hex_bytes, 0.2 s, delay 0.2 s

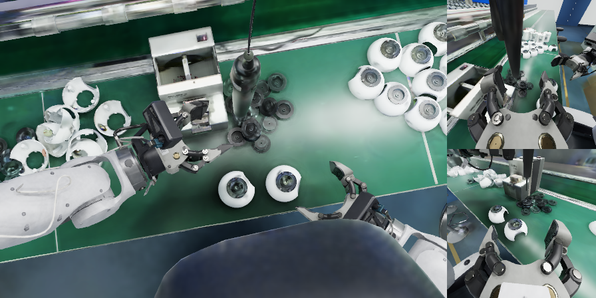R 172 840 87, -78 12 61, 62 -1 79, 102. L -10 747 178, 88 9 47, 48 -4 -88, 71. Camera 921, 0 98 18, 100 0 0

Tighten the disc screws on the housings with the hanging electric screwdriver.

8027F68068008008002867FF7F27F680680E7F56C2
